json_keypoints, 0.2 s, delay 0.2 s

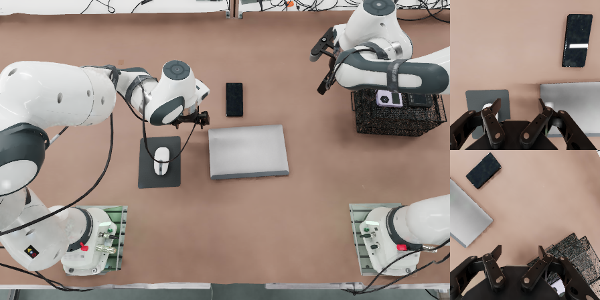R 477 -324 196, 4 -2 -100, 75 -66 4, 88. L 366 176 87, -1 3 -100, 0 -100 -3, 88. Camera -48 35 1022, 32 1 -95, -1 -100 -1
{"right": {"points": [471.8, -321.6, 316.1, 435.8, -288.2, 194.0, 517.2, -359.0, 198.4]}, "left": {"points": [367.5, 172.0, 207.0, 365.5, 121.5, 85.4, 366.0, 229.5, 88.6]}}

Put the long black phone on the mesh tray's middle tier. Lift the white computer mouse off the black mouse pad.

{"right": {"points": [492.8, -263.6, 295.5, 462.2, -226.6, 173.0, 531.2, -309.4, 178.3]}, "left": {"points": [325.8, 221.2, 217.3, 324.9, 167.3, 97.3, 325.9, 275.3, 97.4]}}
